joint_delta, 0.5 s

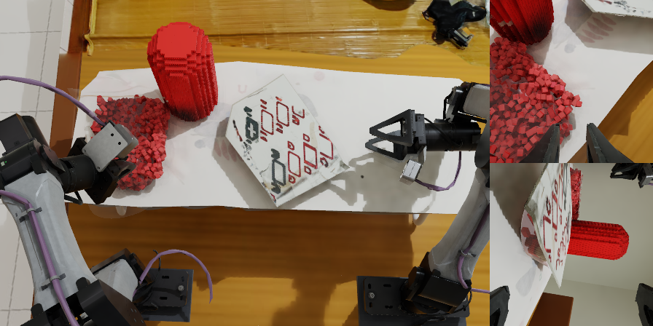R joints -16 130 74 -91 -73 117, 305 -193 103, 2 99 -16, -8 16 98, 89. L joints 33 63 50 -69 39 77, 210 287 173, 44 -47 -77, -72 -69 1, 19. Camera -47 50 933, 33 2 -94, 4 -100 -1

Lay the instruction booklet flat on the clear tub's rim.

done
